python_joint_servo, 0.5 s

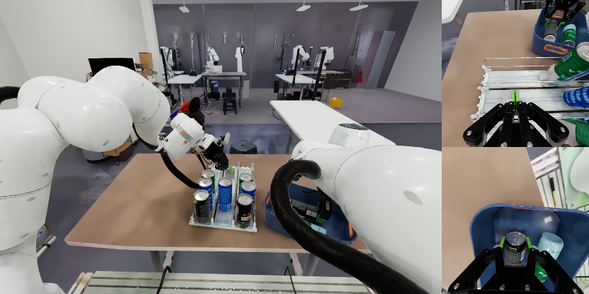R joints -42 -57 62 -163 55 116 88, 318 -334 46, 3 -2 -100, -91 42 -4, 53. L joints -42 25 17 -106 -67 125 113, 552 -16 69, -8 -70 -71, -99 11 0, 1. Camera -155 7 569, 88 3 -47, 3 -100 -1
right.servo_j([-0.736, -0.998, 1.079, -2.847, 0.965, 2.031, 1.537])
right.gripper.move(0.053)
left.servo_j([-0.741, 0.443, 0.304, -1.850, -1.166, 2.183, 1.970])
left.gripper.move(0.001)

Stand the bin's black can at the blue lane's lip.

right.servo_j([-0.751, -0.972, 1.060, -2.841, 0.965, 2.013, 1.519])
right.gripper.move(0.068)
left.gripper.move(0.000)
